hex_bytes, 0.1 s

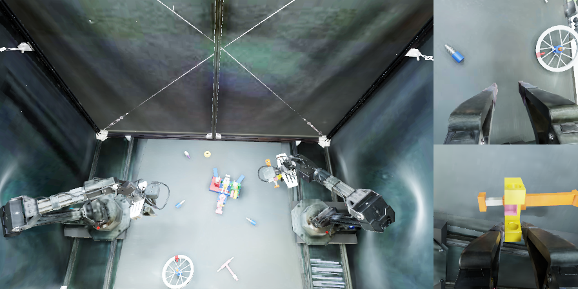R 332 1167 388, -7 100 3, -26 -5 96, 17. L -223 1096 212, 55 79 -28, -2 -32 -95, 26. Camera 1269, 2 90 43, 100 -3 0

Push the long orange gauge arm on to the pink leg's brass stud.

89C79A7E180482F803FFF82B80580B82C82F88A911
